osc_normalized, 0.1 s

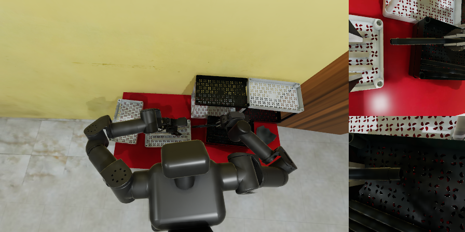R 320 -289 113, 6 24 -97, -100 1 -6, 17. L 293 -20 175, -5 -52 -85, -99 10 0, 45. Camera 25 26 1290, 31 -2 -95, -9 -100 -1

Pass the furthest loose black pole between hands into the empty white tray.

[-0.035, 0.106, 0.030, 0.007, 0.016, -0.027, 1.00, 0.000, 0.000, 0.000, 0.000, 0.000, 0.000, 0.13]
